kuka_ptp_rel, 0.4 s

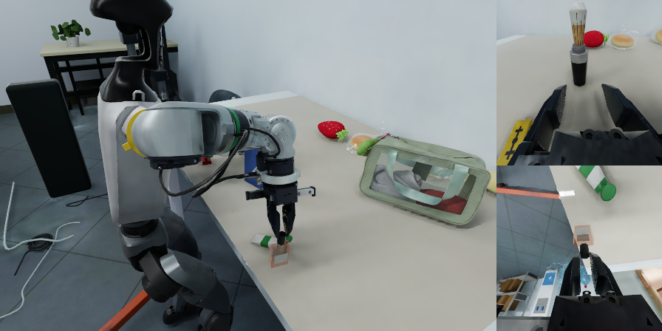R joints -55 -118 54 -39 12 41 78, 165 -316 125, -5 -24 -97, 98 -20 0, 14. L joints -22 16 -19 4 -28 14 38, 400 157 38, 96 17 -23, 18 -98 0, 53. Camera -60 -638 483, 38 77 -50, 90 -45 0

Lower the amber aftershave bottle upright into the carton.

R: PTP_REL {A1 -3.69, A2 4.86, A3 -6.76, A4 1.70, A5 -1.10, A6 -6.39, A7 4.95}
R: GRIP(0.0)
L: GRIP(51.6)
